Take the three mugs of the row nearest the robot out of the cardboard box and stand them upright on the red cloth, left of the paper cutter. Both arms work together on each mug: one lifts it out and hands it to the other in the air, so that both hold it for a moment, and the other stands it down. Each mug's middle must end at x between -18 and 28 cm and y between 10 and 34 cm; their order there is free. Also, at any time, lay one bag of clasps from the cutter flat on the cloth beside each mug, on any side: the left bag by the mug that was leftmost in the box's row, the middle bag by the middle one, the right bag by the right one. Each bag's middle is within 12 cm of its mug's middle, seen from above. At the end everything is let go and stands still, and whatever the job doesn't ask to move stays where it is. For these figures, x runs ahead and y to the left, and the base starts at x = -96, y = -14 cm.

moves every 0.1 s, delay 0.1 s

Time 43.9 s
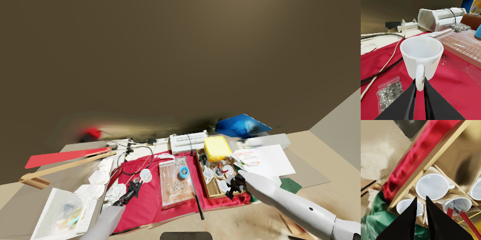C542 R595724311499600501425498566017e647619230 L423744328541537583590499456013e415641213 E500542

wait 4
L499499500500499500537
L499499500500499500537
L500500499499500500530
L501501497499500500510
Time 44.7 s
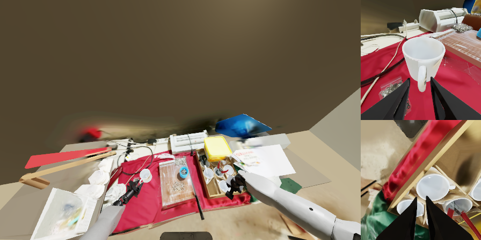C542 R595724311499600501425499566017e647619230 L422744329540537584590500457048e415641213 E500542

hold
L502500498
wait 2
L496493492
L493486485
L490476480496498501500
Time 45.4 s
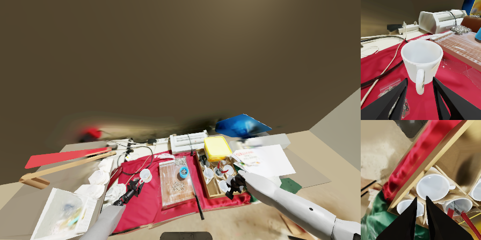C542 R595724311499600501425499566017e647619230 L423740328541535584590500456049e411639209 E500542

L487469479492496503500
L496460487490496504500
L500471494493497503500
L505467499491496503500
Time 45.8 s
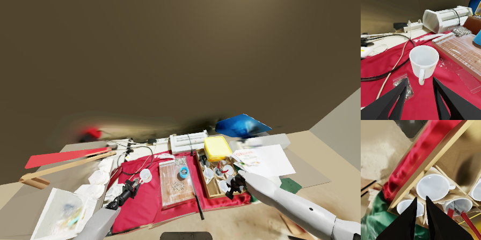C542 R595724311499600501425499566017e647619230 L419729323534547581593499462049e401631197 E500542

L518467507487491504500
L534462512487491504500
L537478515490492502500
L541489517494494499500e524518505
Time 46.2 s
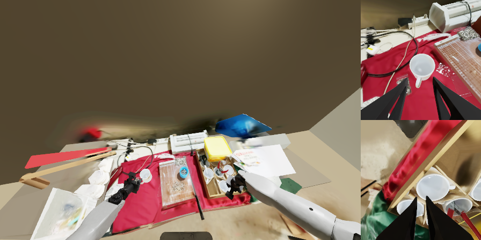C542 R595724311499600501425499566017e647619230 L429717329519563575597499476049e399630195 E500542

L537497518495493499500e530522508
L527498511497496499500
L527495513498497499500
L526497515496495500500
